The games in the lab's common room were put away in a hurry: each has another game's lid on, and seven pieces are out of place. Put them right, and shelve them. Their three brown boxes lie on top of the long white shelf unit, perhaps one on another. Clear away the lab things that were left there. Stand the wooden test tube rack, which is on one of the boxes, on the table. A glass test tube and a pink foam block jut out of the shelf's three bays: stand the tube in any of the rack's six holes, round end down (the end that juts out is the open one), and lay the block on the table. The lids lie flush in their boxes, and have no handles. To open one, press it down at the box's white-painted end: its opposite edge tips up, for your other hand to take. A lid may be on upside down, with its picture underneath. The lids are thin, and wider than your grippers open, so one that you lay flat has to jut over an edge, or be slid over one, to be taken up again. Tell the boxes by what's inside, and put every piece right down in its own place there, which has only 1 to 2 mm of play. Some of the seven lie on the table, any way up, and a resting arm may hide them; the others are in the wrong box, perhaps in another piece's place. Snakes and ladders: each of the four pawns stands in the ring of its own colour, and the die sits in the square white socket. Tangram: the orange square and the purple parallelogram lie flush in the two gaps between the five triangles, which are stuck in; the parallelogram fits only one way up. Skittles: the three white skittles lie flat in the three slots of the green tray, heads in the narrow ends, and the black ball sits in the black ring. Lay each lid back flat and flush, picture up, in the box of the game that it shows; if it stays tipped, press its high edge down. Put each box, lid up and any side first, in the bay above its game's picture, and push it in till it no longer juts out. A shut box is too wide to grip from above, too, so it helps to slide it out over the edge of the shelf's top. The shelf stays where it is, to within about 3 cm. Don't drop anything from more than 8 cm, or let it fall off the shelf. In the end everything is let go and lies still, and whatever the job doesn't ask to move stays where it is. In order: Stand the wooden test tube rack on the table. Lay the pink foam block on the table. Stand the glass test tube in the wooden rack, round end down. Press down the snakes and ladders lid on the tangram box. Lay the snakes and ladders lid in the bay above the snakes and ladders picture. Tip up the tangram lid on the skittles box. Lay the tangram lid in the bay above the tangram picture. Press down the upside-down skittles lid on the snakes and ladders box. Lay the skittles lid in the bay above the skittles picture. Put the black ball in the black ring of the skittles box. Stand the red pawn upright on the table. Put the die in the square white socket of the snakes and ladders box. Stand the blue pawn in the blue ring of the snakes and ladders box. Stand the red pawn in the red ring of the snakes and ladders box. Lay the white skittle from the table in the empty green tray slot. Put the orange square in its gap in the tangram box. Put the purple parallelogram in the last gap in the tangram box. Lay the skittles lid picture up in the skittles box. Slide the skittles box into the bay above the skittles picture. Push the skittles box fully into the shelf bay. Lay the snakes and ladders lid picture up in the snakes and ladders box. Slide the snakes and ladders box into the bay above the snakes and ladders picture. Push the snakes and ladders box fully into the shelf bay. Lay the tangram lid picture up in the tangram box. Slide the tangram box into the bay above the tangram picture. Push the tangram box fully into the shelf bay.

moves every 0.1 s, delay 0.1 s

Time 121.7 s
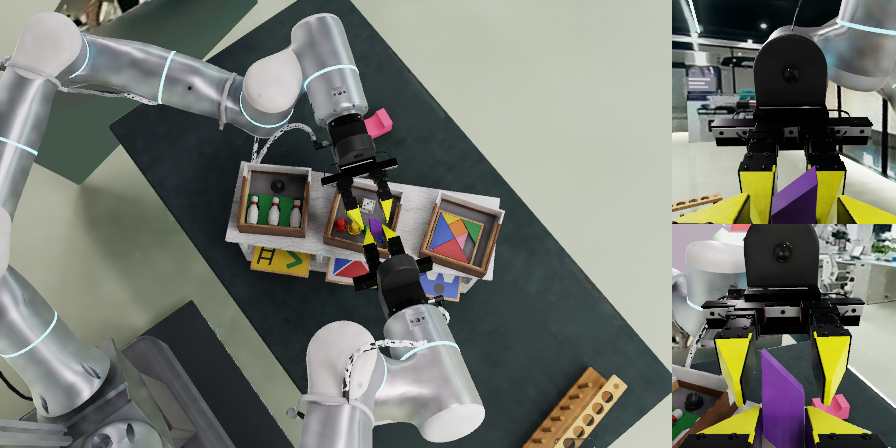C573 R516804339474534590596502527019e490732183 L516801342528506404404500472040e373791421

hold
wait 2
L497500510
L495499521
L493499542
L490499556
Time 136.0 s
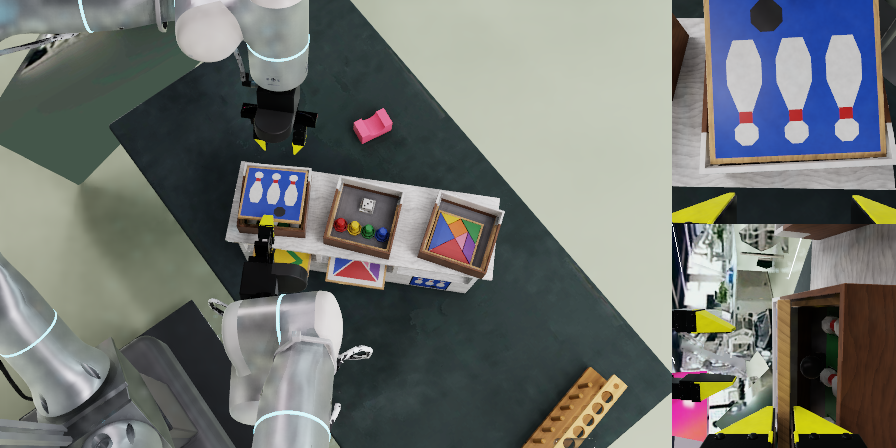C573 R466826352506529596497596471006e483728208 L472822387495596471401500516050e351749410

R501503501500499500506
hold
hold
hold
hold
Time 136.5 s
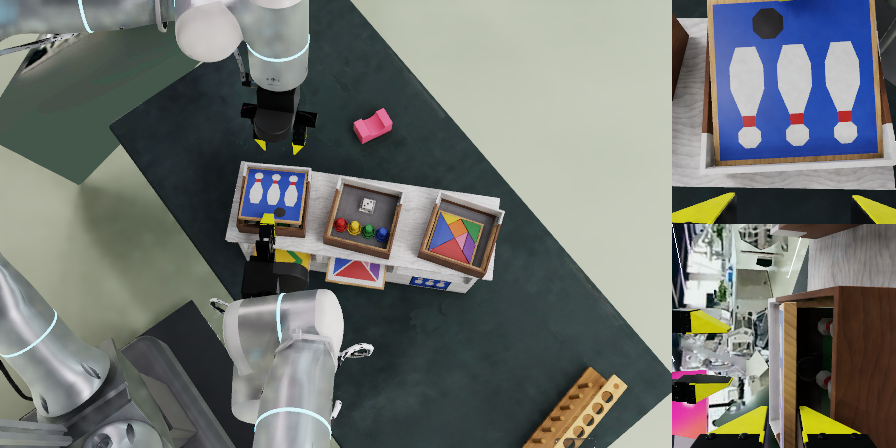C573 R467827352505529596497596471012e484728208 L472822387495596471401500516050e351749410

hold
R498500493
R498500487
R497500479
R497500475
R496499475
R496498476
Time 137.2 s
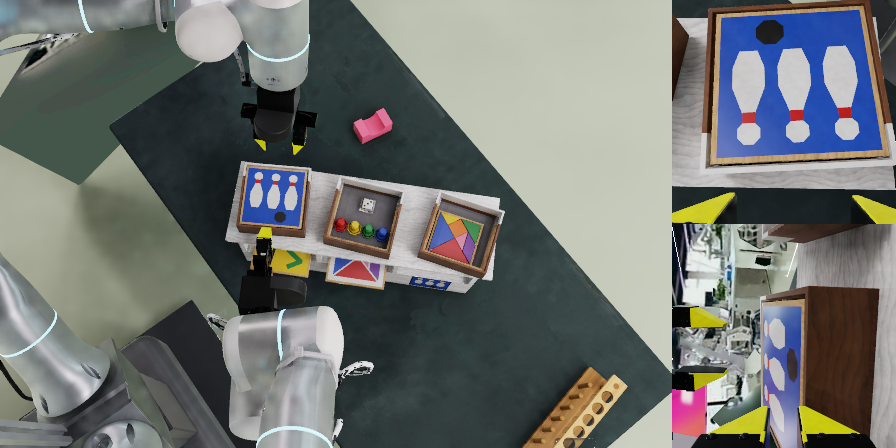C573 R465827344505529596498596471011e484728202 L472822387495596471401500516050e351749410

R498498485
R500498494
hold
hold
hold
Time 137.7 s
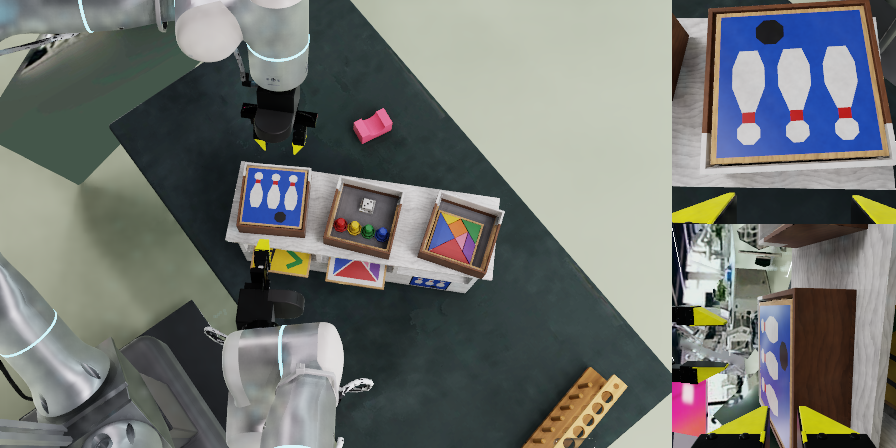C573 R465827340505529596497596471011e485728198 L472822387495596471401500516050e351749410

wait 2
R499510496506502499540 L500512500
R499519492512504498540 L499524500
R500546479512507501540 L496538501
R499561476513509502526 L495545500
R501546487507506502513 L495538496
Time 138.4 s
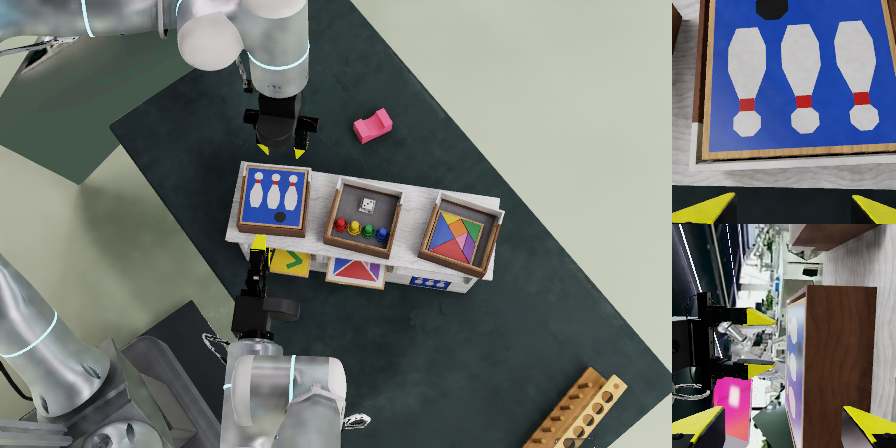C573 R464831339513500599501600500067e488730201 L473832387497596472401502515050e351750411

R502524501500503502500 L496529493
R504498510 L497515488
R501497506 L497506484
R498500502 L496502479
R499500502 L497500475
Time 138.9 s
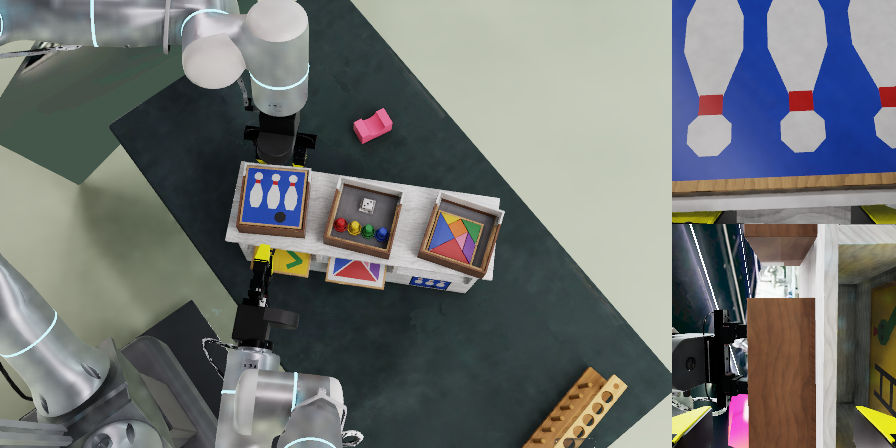C573 R465837339516501599499600499069e492734209 L471840382496596471401500515050e352752413

R499499502e505504498 L495499471
Re505504497 L495498470
L496498474
L498498478
L499498487
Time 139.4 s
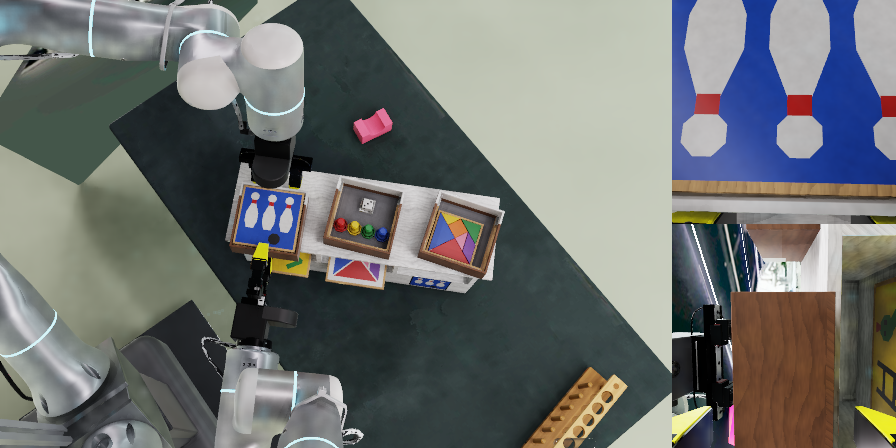C573 R464837340516500599500600500069e492734209 L469840371495596471401500515050e352751412

L500498494
R500500500500500499460 L502494504
R500500500500499499460 L504489511
R500500500500499500460 L506477516
R500500500500500500460 L506466518
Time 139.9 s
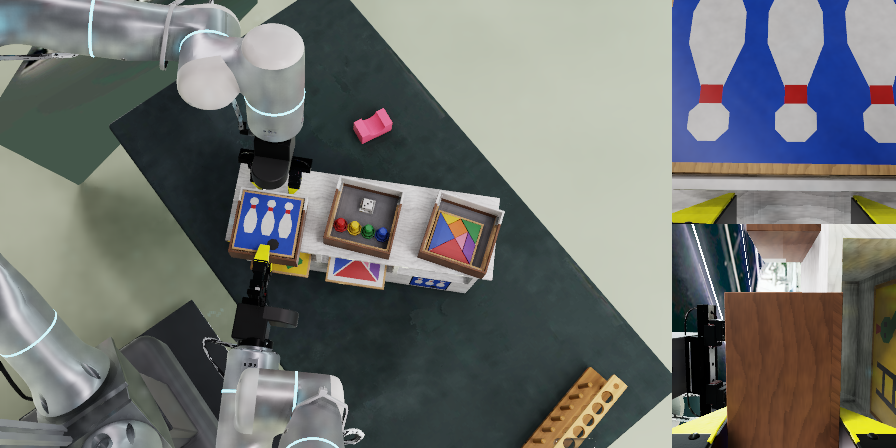C573 R464837340515500599500600500046e493734209 L469837373494595471401499516050e353750411

R500500500500500500460 L514459516
R499500499500500500460 L520457513
L543471505
Re505504498 L563486498
Re505504498 L572497492
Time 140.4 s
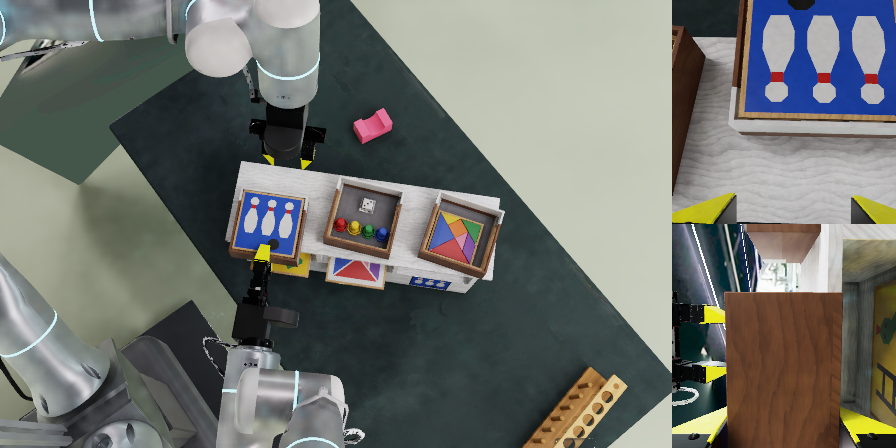C573 R464837340516500599500600500046e493735209 L482822380496596471401500514050e362751407

L573501489
L574500489
L575499489
L555501489
L534503489
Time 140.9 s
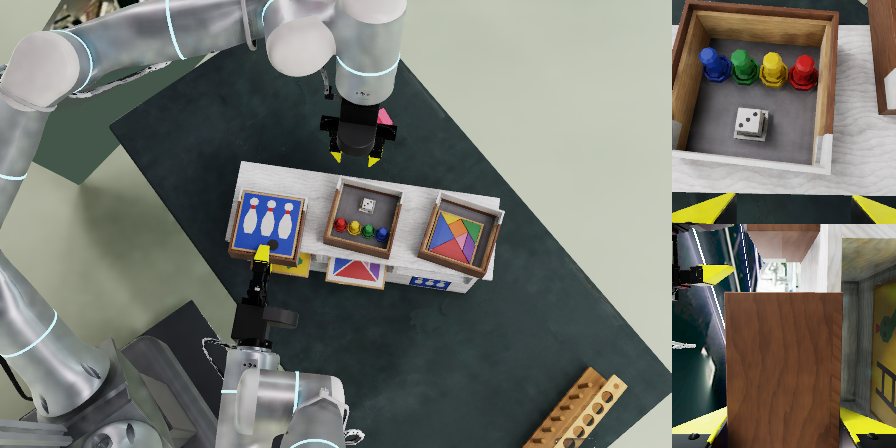C573 R464837339516500599500600500046e494735208 L513821379496596471401500515050e389761397

L514504493
L505502497
hold
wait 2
R500496496
R499491492
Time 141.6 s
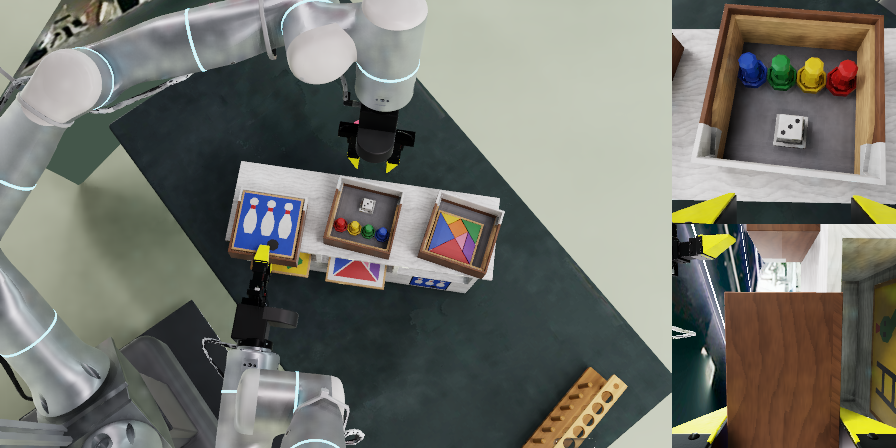C573 R464837339515501599500600499046e494735205 L516821377496596471401500516050e396763392

R496491473
R493493455
R494497444
R496497443
R511498452501502502490
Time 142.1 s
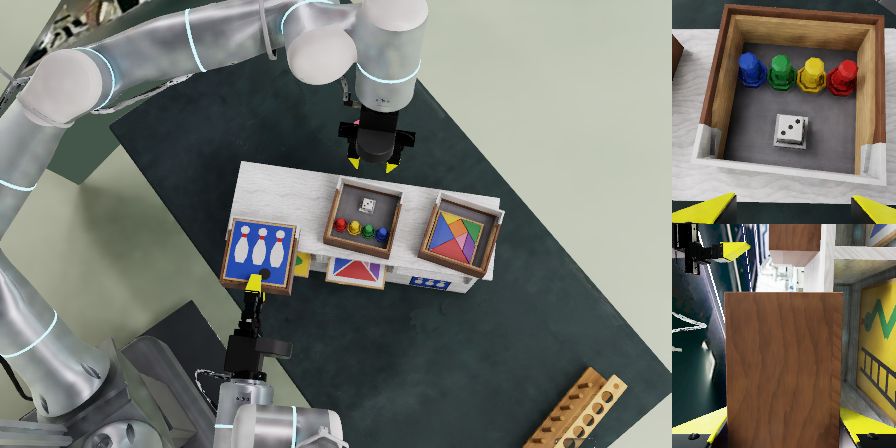C573 R460835317513501599501600499046e496736186 L516821377496596471401500516050e396763392

R525501460501502502490
R553504474501503501490e502514448
R571506483501503501490e501513458
R582504489502504500490
R580505488501503499490
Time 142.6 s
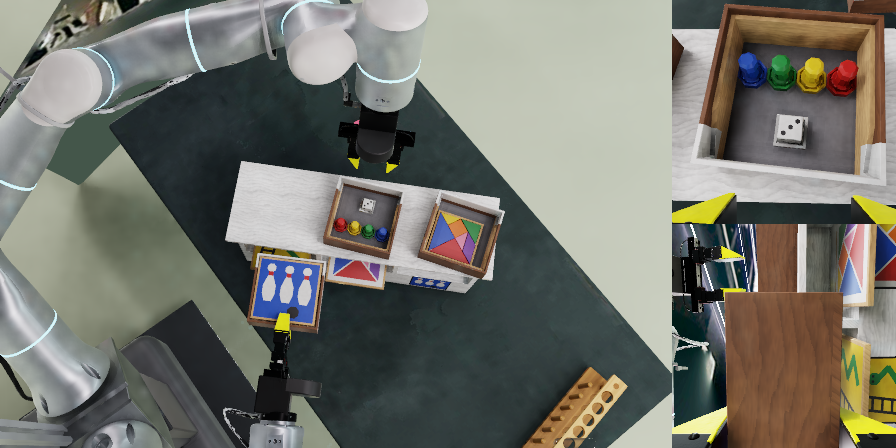C573 R481838306513500599499600500046e497741167 L516821377496596471401500516050e396763392

R577507487
R577507487501503498490
R576509486501503498490
R574512485
R572515486
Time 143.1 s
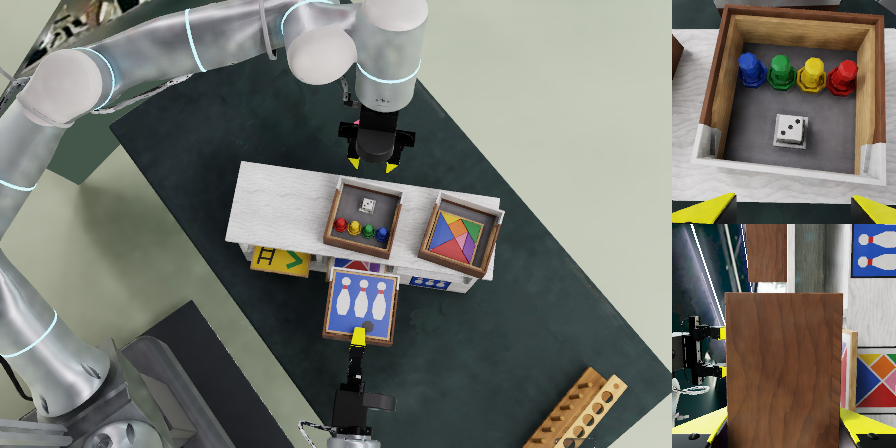C573 R516843299514499599500600501046e498743163 L516821377496596471401500516050e396763392

R570518486
R561524488
R553529490
R530522499
R513513506
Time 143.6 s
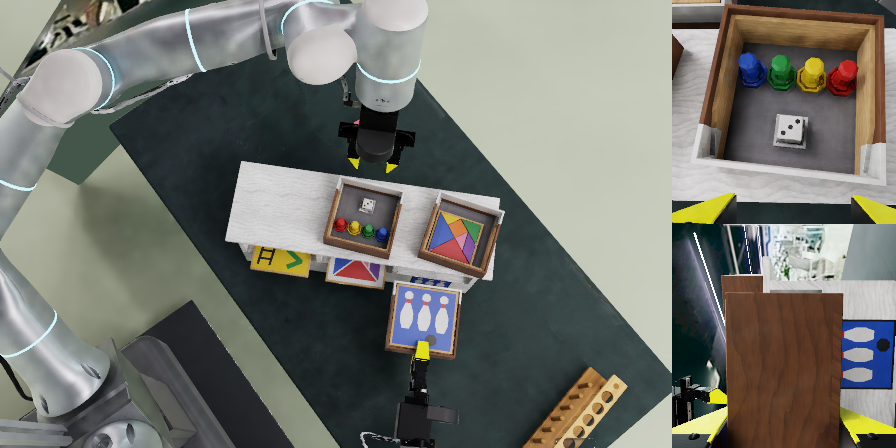C573 R542852295516499599501600500046e503746170 L516821377496596471401500516050e396763392

R502503513
R500500515
R500499516
R499498517
R500498524
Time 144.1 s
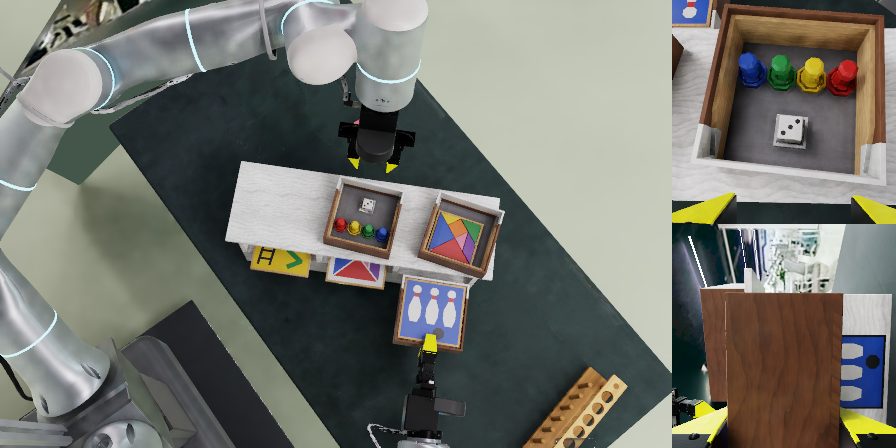C573 R544853300516500599500600500046e506748177 L516821377496596471401500516050e396763392

R501498530
R501498538
R502499542
R502499545
R501500546
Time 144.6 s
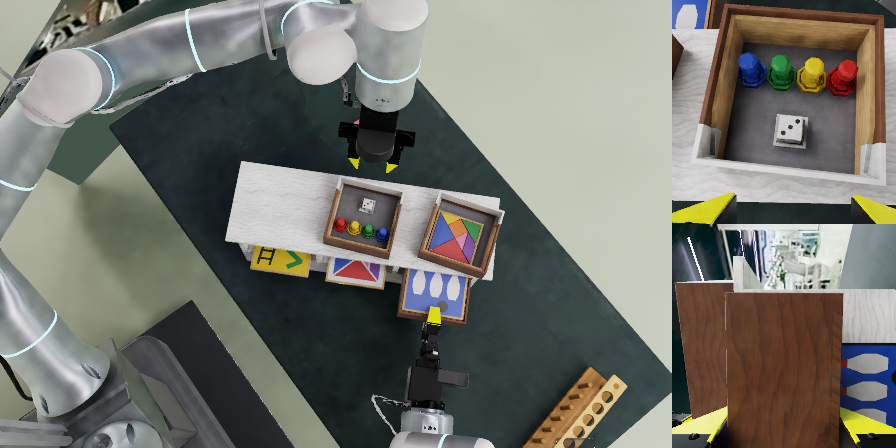C573 R547853316517500599500600500046e508749188 L516821377496596471401500516050e396763392

R500501533
R498503520
R499502509500499500514
R499500504500499501513
R499499502500499501511
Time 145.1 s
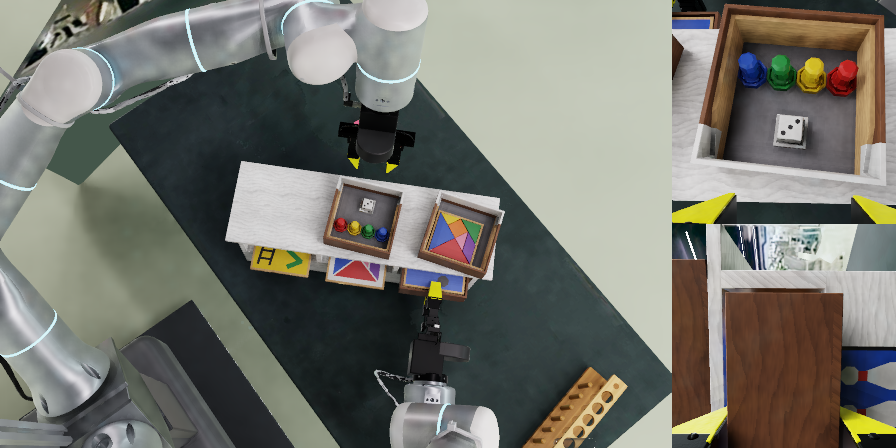C573 R547854325515500599500600500057e509750197 L516821377496596471401500516050e396763392

R499500502
R499499502
R498500502
hold
hold
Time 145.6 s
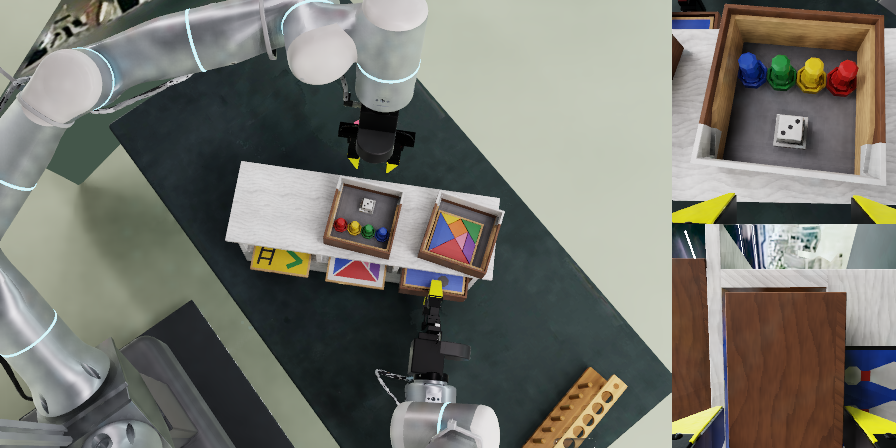C573 R547853325515500599500600500058e509750197 L516821377496596471401500516050e396763392

hold
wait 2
R500500492
R499501484
R500501479500501500500
R502502479
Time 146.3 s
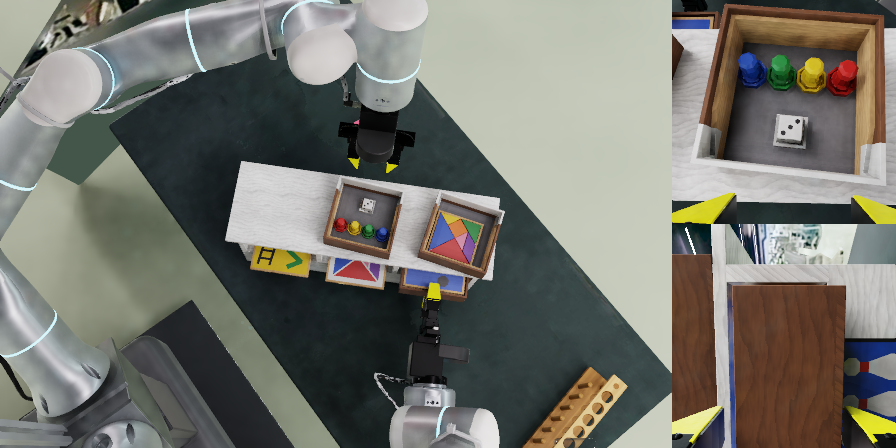C573 R546853321514500599500600500058e509750195 L516821377496596471401500516050e396763392

R502502487500502500460
R502502495500502500460
R500502498499501501472
R500502498499500500491
R501500508
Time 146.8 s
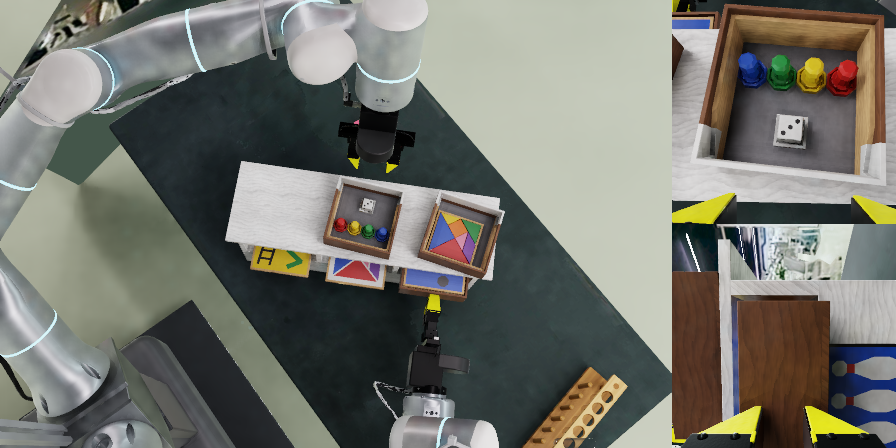C573 R547854319516500599500600500017e509750194 L516821377496596471401500516050e396763392

R502500517
R503500525
R502500528
R501500522
R500500515
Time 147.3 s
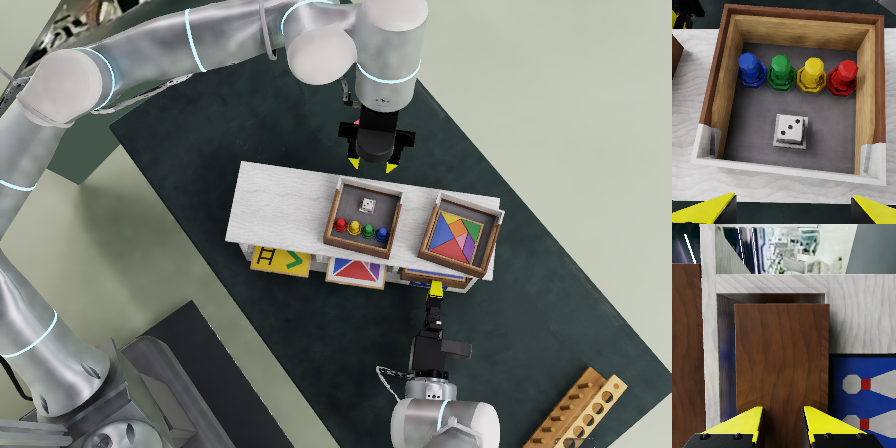C573 R548854328516500599500600500016e509750199 L516821377496596471401500516050e396763392

R500500507
R500500503
hold
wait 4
R499499487
R497500474
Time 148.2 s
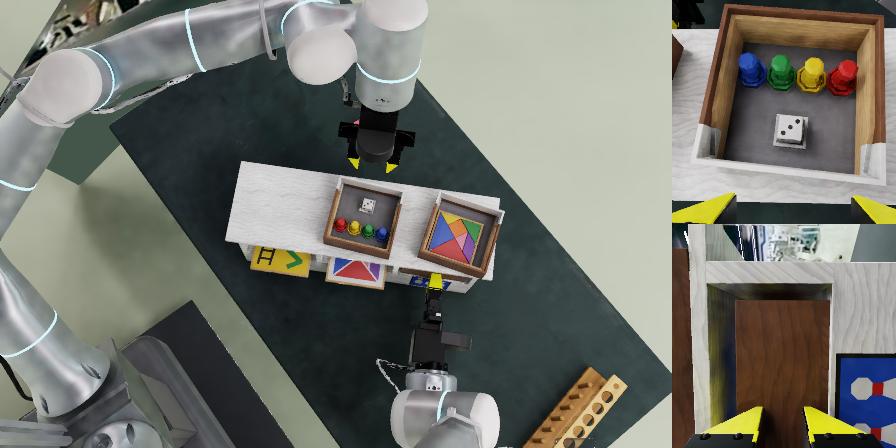C573 R547853328515500599501600500016e509750199 L516821377496596471401500516050e396763392

R488500466500501501508
R480503464500501501508
R455503479500501501505
R436503494
R422503503
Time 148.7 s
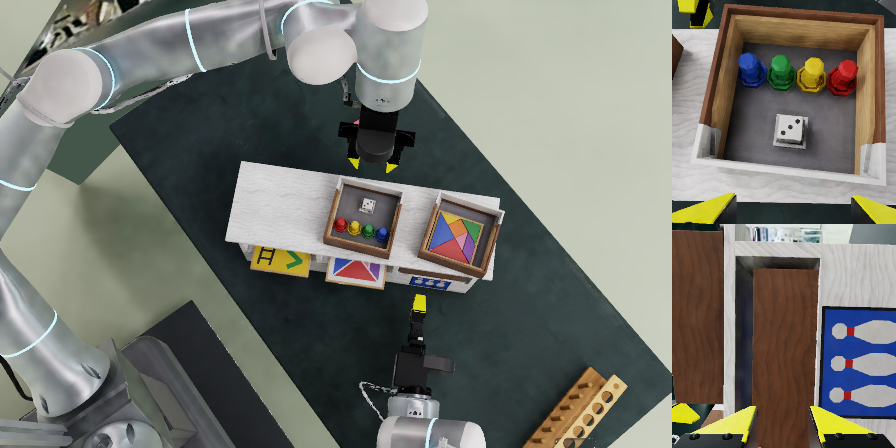C573 R533854319517500598502600500023e508748191 L516821377496596471401500516050e396763392

R420501505500498502500
R422502503
R422502503
R422504503500498503500
R422504503500498503500
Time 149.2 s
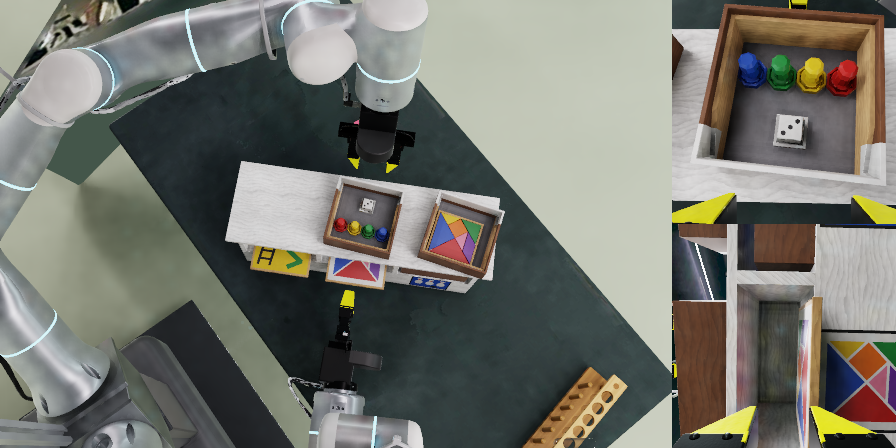C573 R498854322517499598502600501023e507748194 L516821377496596471401500516050e396763392

R421506502
R418508501499498502500
R440506501498498502500
R463504501498497503500
R486499502
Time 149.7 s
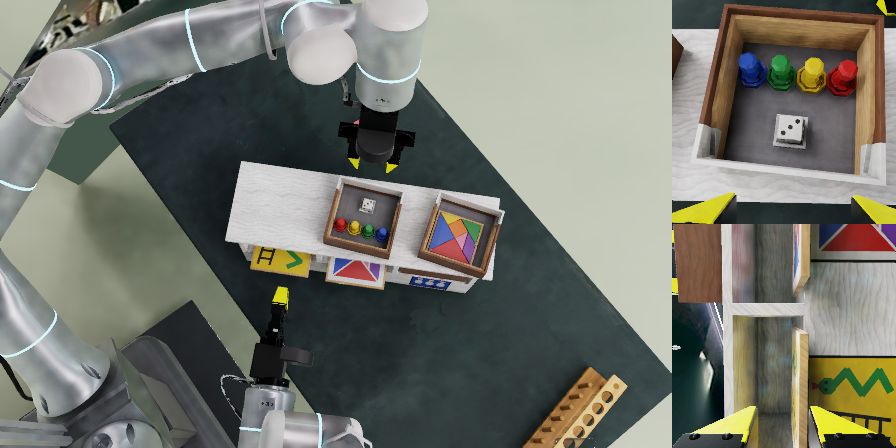C573 R470855324516500599500600500023e508750203 L516821377496596471401500516050e396763392

R494500500
R497500499
R498500499
hold
hold
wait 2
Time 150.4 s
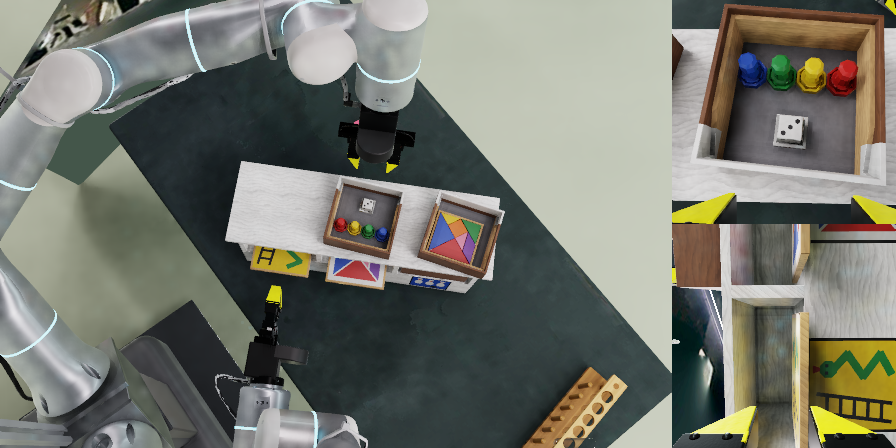C573 R468855324516500599500600500023e508750205 L516821377496596471401500516050e396763392

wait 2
R501506508
R502511516
R503511522
R502507524
R502503521
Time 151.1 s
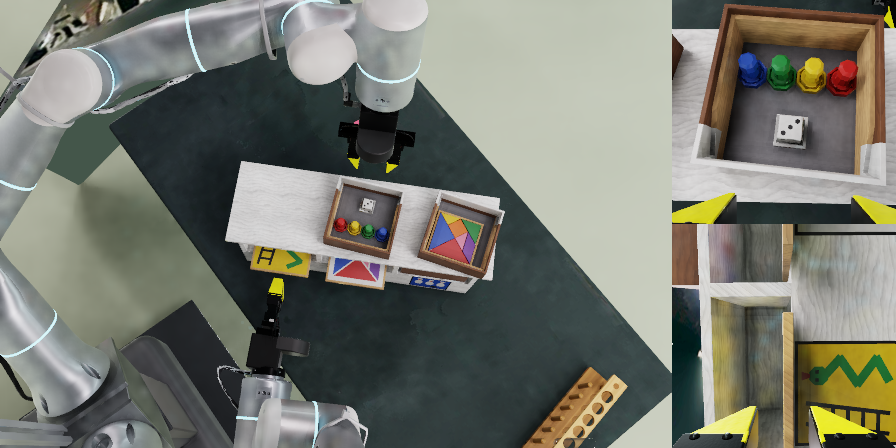C573 R470858331516500599499600500023e508751211 L516821377496596471401500516050e396763392

R501501518
R501500511500499499477
R500500505500499499477
R500500501500499500490
R501500501500499500495
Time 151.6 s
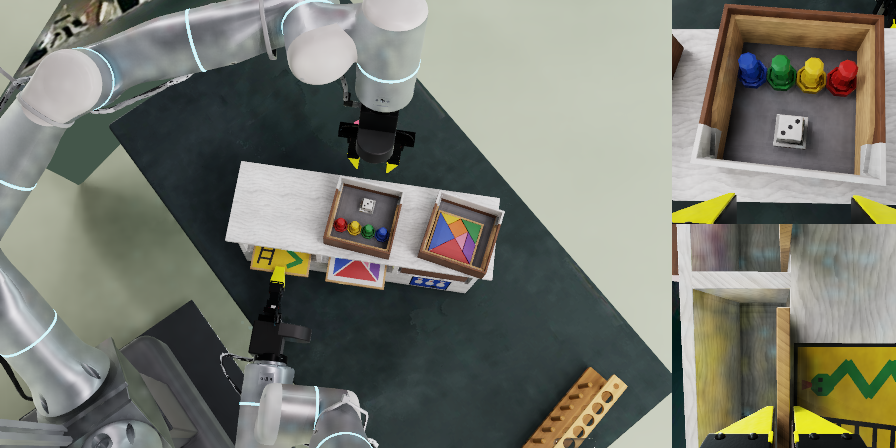C573 R470859335515500599500600500006e507752215 L516821377496596471401500516050e396763392

R501500501500500500495
R501500501500500500495
R500497496
R499493491
R497491473
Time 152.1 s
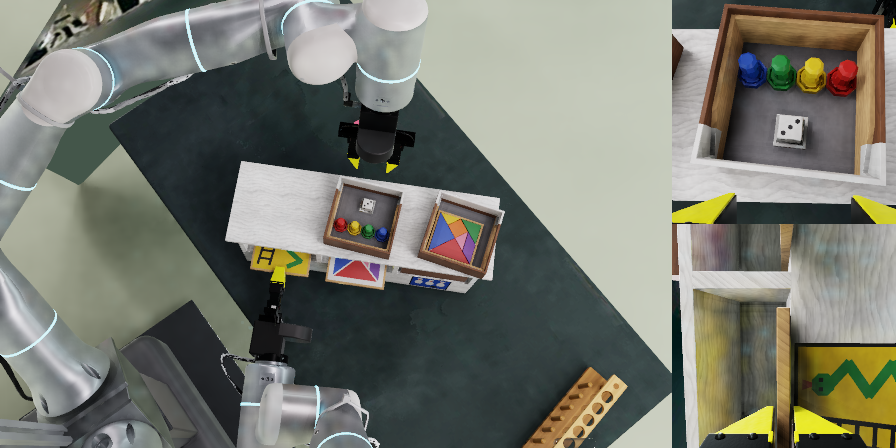C573 R470858334514500599500600500006e507751211 L516821377496596471401500516050e396763392

R495492457
R496494445
R498493440
R506475454498503502495
R515458469497504502495e475479414
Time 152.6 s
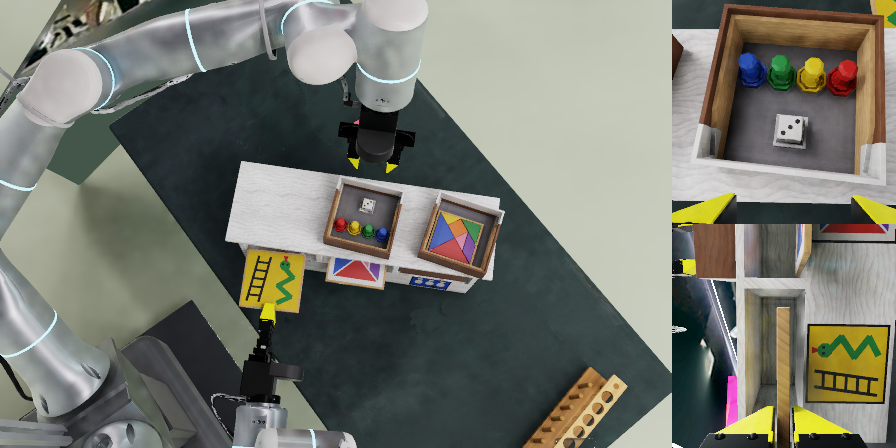C573 R466854311513504599499600496006e505747190 L516821377496596471401500516050e396763392

R522434490500503500495e463477411
R526422502501503499495
R530424517501503497495
R532432528501502497495
R534448541499502498495
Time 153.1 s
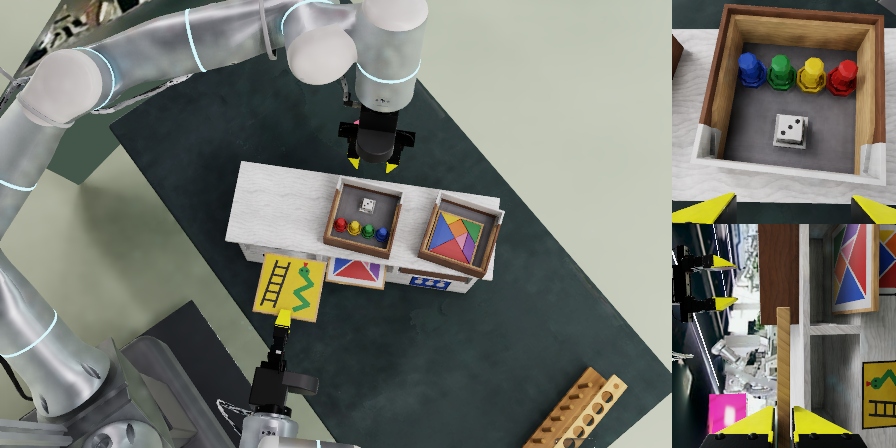C573 R479826313518513597496599488006e493738166 L516821377496596471401500516050e396763392

R537459550498502498495
R541474552495501499495
R544484551494501499495
R546488550494502499495
R545492549492502499495
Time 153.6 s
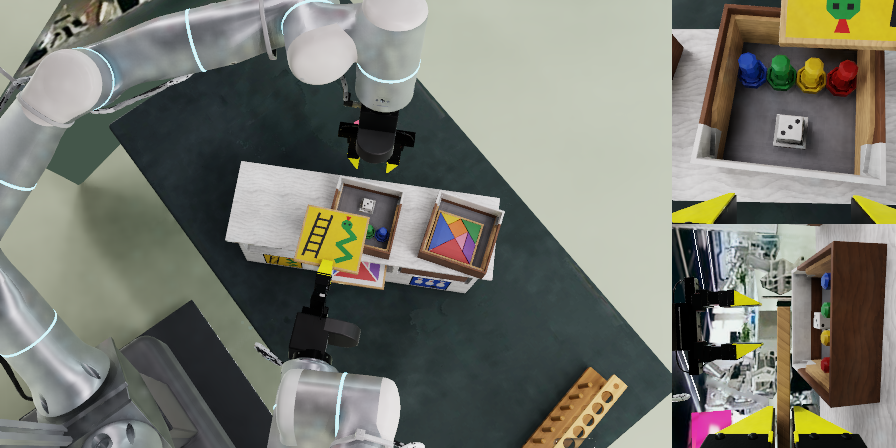C573 R499818332522523595493597478006e492734178 L516821377496596471401500516050e396763392

R533497534494501499495
R519500521498500498495
R507505506
R505505500
R502502500
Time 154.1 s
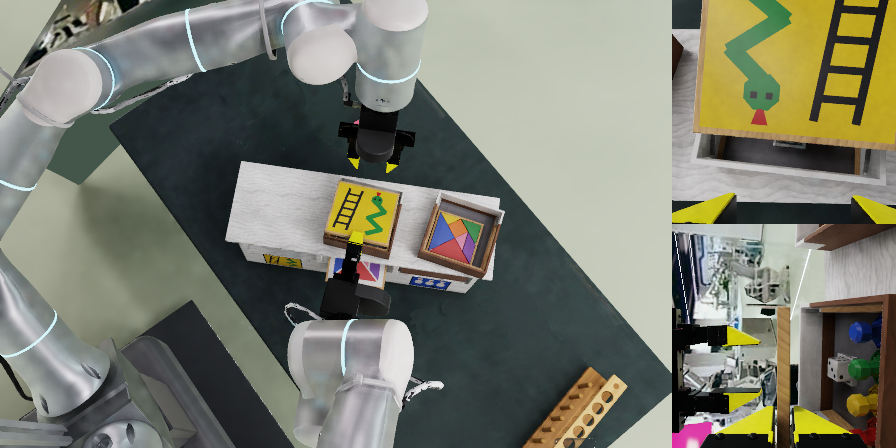C573 R509818341523528593494596473006e493734192 L516821377496596471401500516050e396763392

R502501500
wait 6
R501506503
R502512506500501500495
R502515504
R503515501
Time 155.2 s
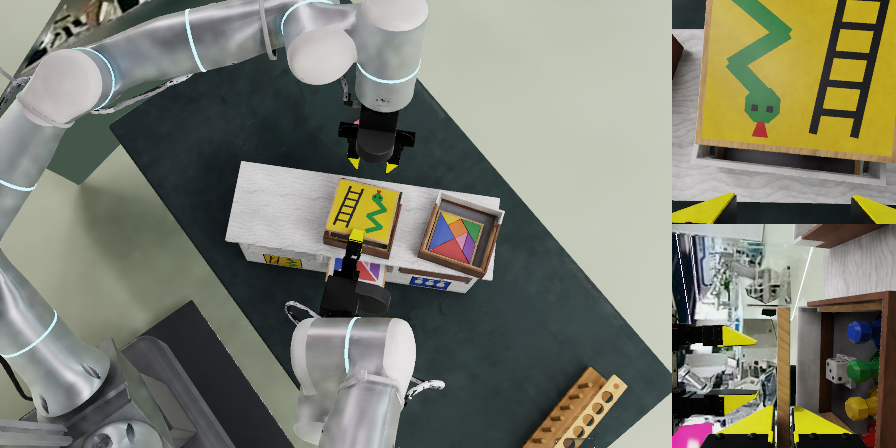C573 R509821343524527593494596474006e494734193 L516822377496596471401500516050e396763392

R501513500
R500513499
R500512499
R501512500
R500509502
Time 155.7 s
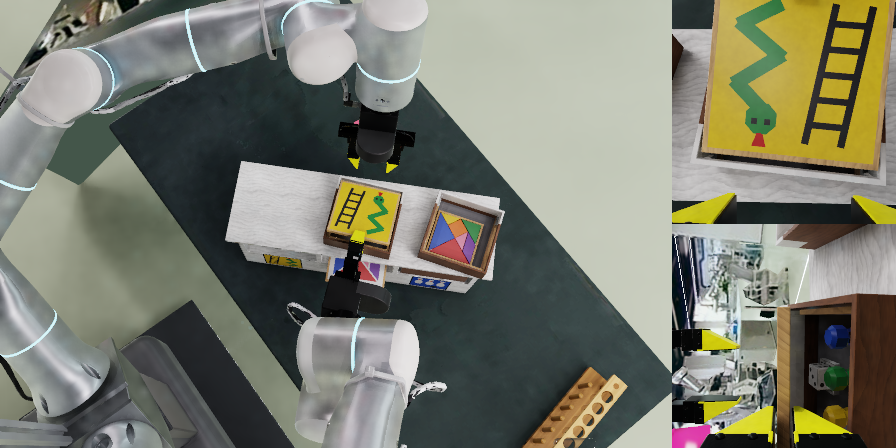C573 R509825344524527593494596473006e494735196 L516822377496596471401500516050e396763392

R500508502
R501504502499501500514
R501502501500501500506
hold
hold
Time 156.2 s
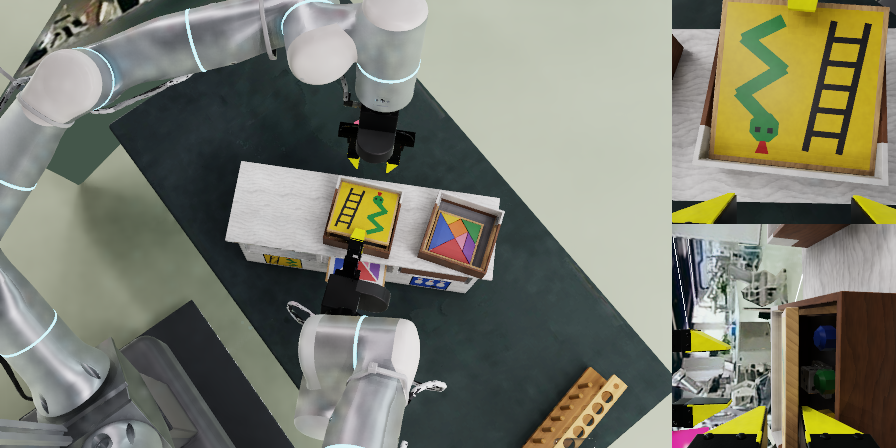C573 R510827345525528593493596473012e495735197 L516822377496596471401500516050e396763392

hold
hold
hold
R499500493
R498500487
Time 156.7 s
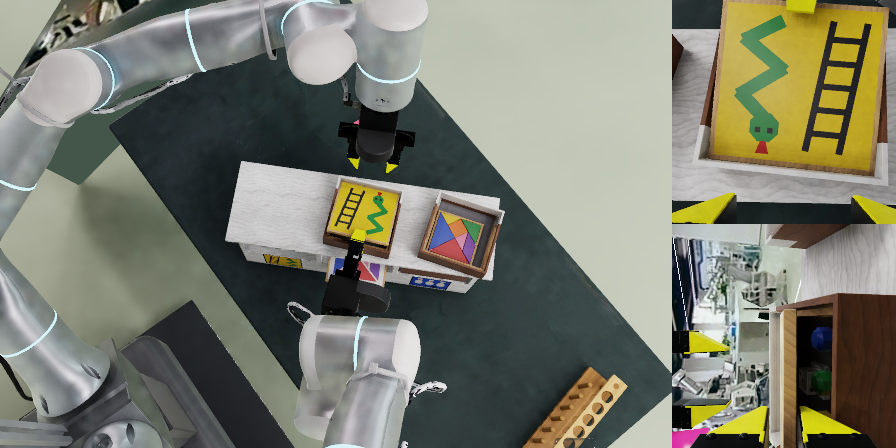C573 R509827344525528593493596473012e495735196 L516822377496596471401500516050e396763392

R498500479
R498500475
R499500474
R499500475
R500500485
